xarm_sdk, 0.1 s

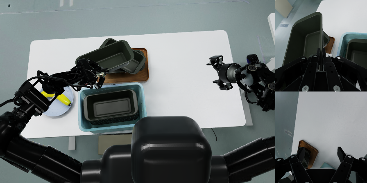R 400 -296 294, 42 19 -88, -83 -31 -47, 79. L 431 168 305, 46 -59 -67, -89 -35 -31, 8. Camera 6 41 1227, 33 -1 -94, -5 -100 -1
right.set_servo_cartesian([400.2, -295.6, 294.3, -152.2, 1.6, -68.3])
right.set_gripper_position(764)
left.set_servo_cartesian([430.9, 167.9, 305.1, -155.0, -42.8, -86.2])
left.set_gripper_position(80)

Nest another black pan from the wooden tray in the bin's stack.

right.set_servo_cartesian([400.4, -295.5, 294.4, -152.2, 1.5, -68.3])
right.set_gripper_position(769)
left.set_servo_cartesian([382.7, 193.4, 316.1, -151.9, -43.5, -88.6])
left.set_gripper_position(0)
